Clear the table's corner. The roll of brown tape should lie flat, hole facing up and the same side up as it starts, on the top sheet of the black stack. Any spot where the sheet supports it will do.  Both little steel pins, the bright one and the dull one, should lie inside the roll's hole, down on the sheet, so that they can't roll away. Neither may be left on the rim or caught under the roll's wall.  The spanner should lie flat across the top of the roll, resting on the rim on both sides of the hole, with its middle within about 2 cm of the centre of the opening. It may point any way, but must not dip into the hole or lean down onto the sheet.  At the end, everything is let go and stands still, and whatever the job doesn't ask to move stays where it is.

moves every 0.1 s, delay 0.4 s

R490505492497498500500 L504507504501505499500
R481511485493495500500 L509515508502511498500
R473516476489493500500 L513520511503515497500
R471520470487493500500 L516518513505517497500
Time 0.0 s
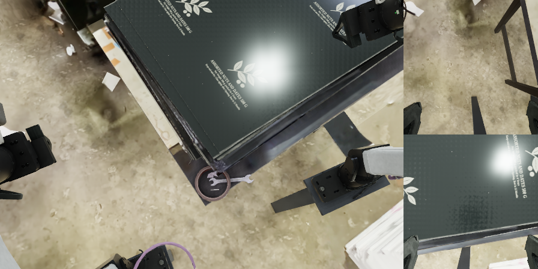C573 R578632348481589540591501541090 L416632281484589542592498539090

R473521469486494499500 L516511513507517498500
R473521468486494499500 L517510514508518499500
R474520467486495499500 L518511514508519499500
R475519468486495499500 L518511514508518498500
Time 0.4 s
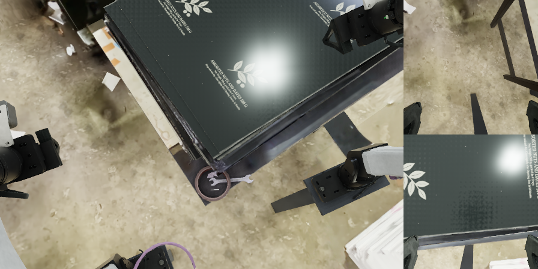C573 R570634344478592533588504548090 L418640282492591541595495531090

R474519467486495499500 L519512514508518498500
R472519467486494499500 L519512514509519498500
R473518468487494499500 L519512513509518498500
R473518468488494499500 L519512513509518498500
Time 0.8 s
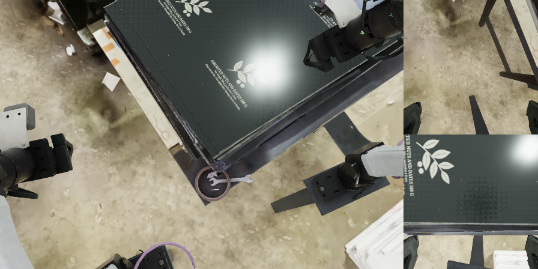C573 R561640335476595520583509555090 L423646285500589545598491517090

R473518467488494499500 L520511513510518498500
R472517468489494499500 L520511513510518498500
R471517469489494499487 L520511512511518497489
R470518469490494499487 L521511512511518497489
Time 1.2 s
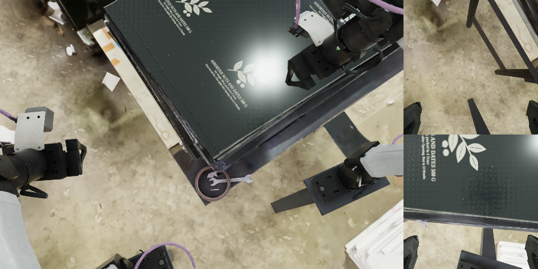C573 R551645326476597508578514561090 L427653287510587547599488502090

R471518469491495499493 L521512511511518497493
R472519467492494498491 L522513511511518497492
R472519467493494497491 L522513511511518496492
R474519468493495497495 L521513510511517496495
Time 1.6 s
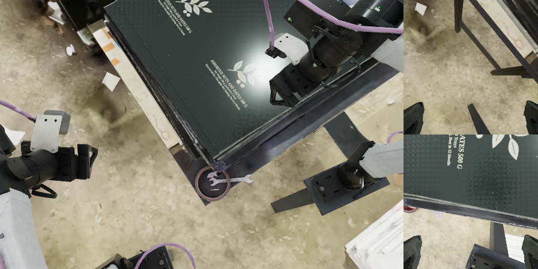C573 R543650318478597498573518566081 L431658289518585550598486488082

R474519467495495497491 L522514510511517495492
R474519467496495497491 L523516509511518495492
R475518467497494497494 L523515508511517495495
R474517468499495498491 L523514507511517495492
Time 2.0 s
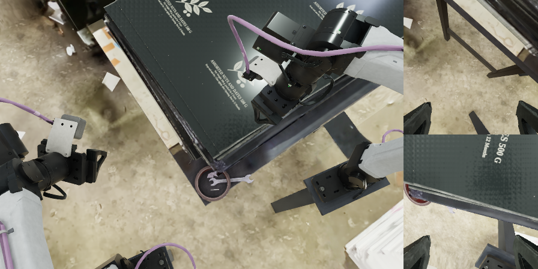C573 R534655309481598490567521571069 L436664290528581552595484473072

R473515469500495499491 L523513506512517495492
R472512469502495501495 L524513505512517494495
R471510470503496502491 L524513503512516494492
R469508471505496504492 L524513502513516494492
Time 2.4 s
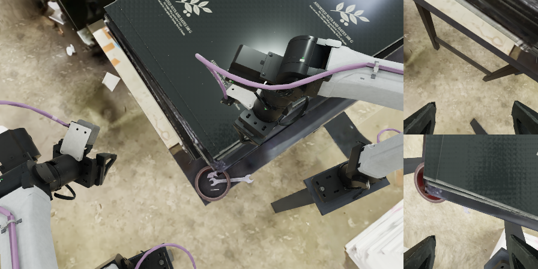C573 R525661298484598485561521576059 L441671291538576552590483460063

R466506470506496505500 L524512502513516494495
R474503480505498504500 L519506502511512494500
R475504481505499504491 L520505501511512494491
R475506479506500505491 L522506500512512494492
